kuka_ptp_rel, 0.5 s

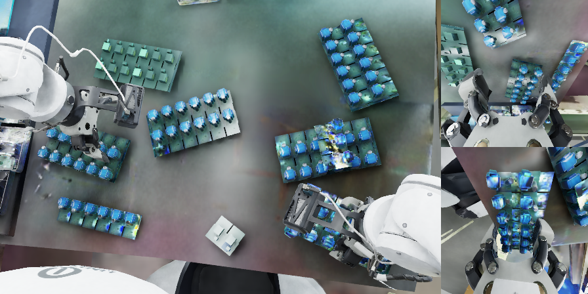R joints -147 2 113 -129 -35 -18 45, 207 -271 59, 2 29 -96, 92 -37 -9, 77. L joints -33 -73 67 -99 10 -21 -13, 378 161 92, -1 -18 -98, -100 5 0, 101. Camera 146 -200 843, 25 18 -95, 5 -98 -17

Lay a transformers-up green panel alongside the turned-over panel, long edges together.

R: PTP_REL {A1 4.29, A2 -5.14, A3 4.85, A4 -4.64, A5 5.86, A6 -4.73, A7 10.52}
R: GRIP(36.4)
L: PTP_REL {A1 -3.71, A2 5.81, A3 5.89, A4 -3.86, A5 16.08, A6 -3.23, A7 7.87}
L: GRIP(101.6)
